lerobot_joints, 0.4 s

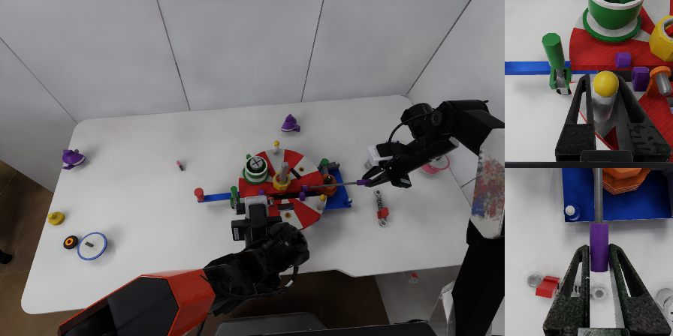R joints -4 124 -103 71 33 -96, 356 -265 98, -1 51 -86, 100 2 -1, 13. L joints -62 113 -55 -16 57 -37, 302 36 114, 92 1 -39, 2 -100 0, 14. Camera 73 61 688, 51 -5 -86, -9 -100 0
{"right_j1.pos": -4.5, "right_j2.pos": 123.5, "right_j3.pos": -102.8, "right_j4.pos": 71.0, "right_j5.pos": 33.3, "right_j6.pos": -96.5, "right_grip.pos": 14, "left_j1.pos": -62.1, "left_j2.pos": 112.8, "left_j3.pos": -55.3, "left_j4.pos": -16.3, "left_j5.pos": 56.5, "left_j6.pos": -36.8, "left_grip.pos": 15}

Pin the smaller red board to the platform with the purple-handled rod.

{"right_j1.pos": -4.5, "right_j2.pos": 123.5, "right_j3.pos": -102.8, "right_j4.pos": 71.0, "right_j5.pos": 33.3, "right_j6.pos": -96.5, "right_grip.pos": 0, "left_j1.pos": -61.9, "left_j2.pos": 113.3, "left_j3.pos": -55.2, "left_j4.pos": -16.5, "left_j5.pos": 56.6, "left_j6.pos": -36.5, "left_grip.pos": 0}
